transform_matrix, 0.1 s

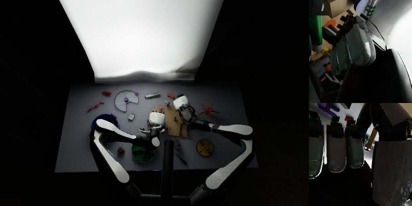R 472 -101 15, -7 41 -91, -97 -26 -4, 0, tips 44 82 60, 46 61 67, 19 76 -1, 32 72 -13, 47 73 -29. L 372 28 26, 17 -35 -92, 98 3 17, 15, tips 16 -91 64, 20 -53 70, 9 -76 -4, 27 -74 -14, 44 -77 -30. Camera -31 42 1209, 42 2 -91, 5 -100 0
right matrix: 0.251 -0.966 -0.066 0.472 -0.877 -0.255 0.408 -0.101 -0.411 -0.045 -0.911 0.015; gripper: 0.000; thumb: 0.044 0.082 0.060; index: 0.046 0.061 0.067; middle: 0.019 0.076 -0.001; ring: 0.032 0.072 -0.013; little: 0.047 0.073 -0.029
left matrix: 0.038 0.984 0.171 0.372 0.935 0.026 -0.355 0.028 -0.354 0.174 -0.919 0.026; gripper: 0.015; thumb: 0.016 -0.091 0.064; index: 0.020 -0.053 0.070; middle: 0.009 -0.076 -0.004; ring: 0.027 -0.074 -0.014; little: 0.044 -0.077 -0.030

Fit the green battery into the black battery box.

right matrix: 0.235 -0.967 -0.100 0.461 -0.875 -0.255 0.412 -0.102 -0.424 -0.009 -0.906 0.004; index: 0.046 0.062 0.067
left matrix: -0.002 0.981 0.192 0.377 0.951 0.061 -0.302 0.048 -0.308 0.182 -0.934 0.024; gripper: 0.000; index: 0.020 -0.052 0.070
